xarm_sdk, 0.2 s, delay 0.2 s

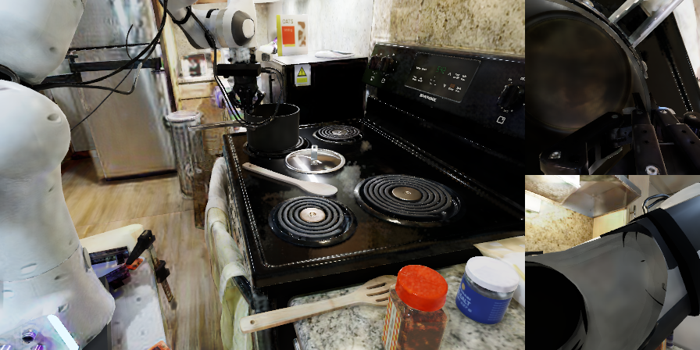R 538 481 101, -3 -1 -100, -74 67 2, 5. Camera 155 -475 394, 36 82 -45, 90 -43 -6
arm.set_servo_cartesian([538.4, 480.8, 100.7, 179.1, -1.6, -132.4])
arm.set_gripper_position(51)

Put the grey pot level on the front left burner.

arm.set_servo_cartesian([544.9, 484.2, 94.8, 180.0, -0.5, -132.9])
arm.set_gripper_position(2)
